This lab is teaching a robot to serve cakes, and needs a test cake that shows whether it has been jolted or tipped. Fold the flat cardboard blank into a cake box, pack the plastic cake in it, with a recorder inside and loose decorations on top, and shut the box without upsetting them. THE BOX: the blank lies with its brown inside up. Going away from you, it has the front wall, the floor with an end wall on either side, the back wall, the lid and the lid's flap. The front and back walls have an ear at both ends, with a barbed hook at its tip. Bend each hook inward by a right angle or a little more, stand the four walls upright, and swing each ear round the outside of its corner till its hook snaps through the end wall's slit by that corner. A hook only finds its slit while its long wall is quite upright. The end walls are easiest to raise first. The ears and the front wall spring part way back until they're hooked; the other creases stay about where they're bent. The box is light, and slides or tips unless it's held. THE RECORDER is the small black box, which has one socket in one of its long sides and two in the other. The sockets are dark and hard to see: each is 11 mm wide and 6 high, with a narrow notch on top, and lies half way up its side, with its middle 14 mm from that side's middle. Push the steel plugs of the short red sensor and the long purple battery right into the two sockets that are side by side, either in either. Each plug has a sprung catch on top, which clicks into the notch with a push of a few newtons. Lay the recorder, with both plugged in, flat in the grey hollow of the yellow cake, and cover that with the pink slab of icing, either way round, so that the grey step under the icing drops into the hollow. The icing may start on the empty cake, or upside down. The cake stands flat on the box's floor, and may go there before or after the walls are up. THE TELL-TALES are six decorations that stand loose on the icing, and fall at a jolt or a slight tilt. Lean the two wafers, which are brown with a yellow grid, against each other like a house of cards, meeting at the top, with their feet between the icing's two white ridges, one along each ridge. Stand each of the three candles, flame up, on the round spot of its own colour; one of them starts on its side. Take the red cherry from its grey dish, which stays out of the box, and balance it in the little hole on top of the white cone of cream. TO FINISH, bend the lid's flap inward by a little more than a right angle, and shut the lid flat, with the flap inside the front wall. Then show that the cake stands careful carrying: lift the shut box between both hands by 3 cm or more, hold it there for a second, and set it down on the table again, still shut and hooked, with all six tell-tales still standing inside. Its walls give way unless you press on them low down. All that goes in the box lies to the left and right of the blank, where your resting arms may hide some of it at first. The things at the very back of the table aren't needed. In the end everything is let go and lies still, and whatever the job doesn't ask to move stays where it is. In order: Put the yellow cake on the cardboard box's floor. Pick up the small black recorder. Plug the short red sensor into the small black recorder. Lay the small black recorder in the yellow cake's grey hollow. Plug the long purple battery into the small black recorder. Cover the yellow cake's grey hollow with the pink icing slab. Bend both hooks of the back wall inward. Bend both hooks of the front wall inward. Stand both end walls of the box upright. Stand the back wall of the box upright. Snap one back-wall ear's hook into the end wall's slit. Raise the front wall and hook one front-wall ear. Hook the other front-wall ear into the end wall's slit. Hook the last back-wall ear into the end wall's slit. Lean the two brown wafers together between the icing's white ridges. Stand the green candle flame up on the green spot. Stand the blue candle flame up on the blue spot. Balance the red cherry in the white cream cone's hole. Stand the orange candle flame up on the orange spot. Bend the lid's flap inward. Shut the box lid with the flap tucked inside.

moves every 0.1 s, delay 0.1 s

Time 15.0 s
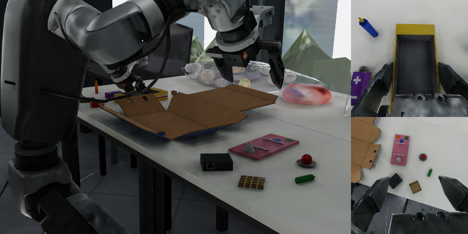C516 R535533439536579550580501440086e479516409 L475583581550575542567497425070e413546544

L502490498500502499490
L502480498500503499490
L503470497501510499490
L503465497501515499490
L504467491501520499490
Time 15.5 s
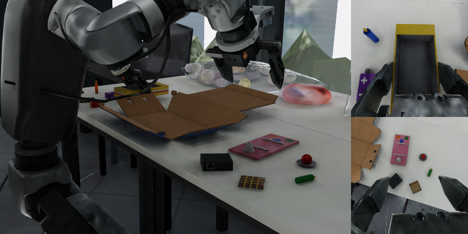C516 R535533439536579550580501440086e479516409 L475576580553576538561498421070e413543547

L506470485499522499490
L507475480500523499490
L507479477500523500490
L508483473500523500490
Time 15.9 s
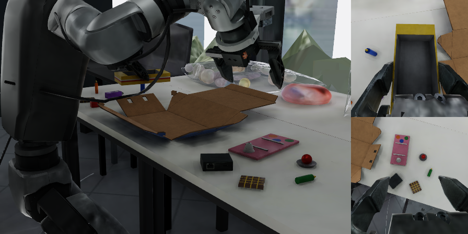C516 R535533439536579550580501440086e479516409 L477566575562575523538497407070e411534552

L508484474501522500490
L509489471501522500490
L510491470501522499490
L511494468501522499490
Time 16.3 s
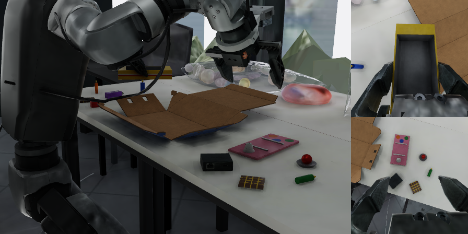C516 R535533439536579550580501440086e479516409 L480562564565576504510496401070e410529554

L511496468502522499490
L512499466502522499490
L512502466502522499490
L513505465501522499490
